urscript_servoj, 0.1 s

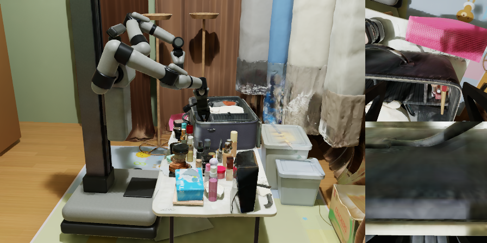R joints -62 -18 -79 -54 -43 -29 -66, 406 219 113, 14 2 -99, -17 99 0, 36. L joints -34 124 -37 -127 -52 -60 -18, 240 409 263, 1 0 -100, -26 97 -1, 90. Camera 494 -1752 829, -10 93 -34, 99 11 0
servoj([-1.0840, -0.3172, -1.3792, -0.9413, -0.7512, -0.5058, -1.1456]) # right
rq_move(154) # right
servoj([-0.5925, 2.1686, -0.6465, -2.2109, -0.9153, -1.0483, -0.3089]) # left
rq_move(1) # left

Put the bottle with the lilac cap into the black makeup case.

servoj([-1.0778, -0.3192, -1.3863, -0.9420, -0.7587, -0.5035, -1.1372]) # right
rq_move(172) # right
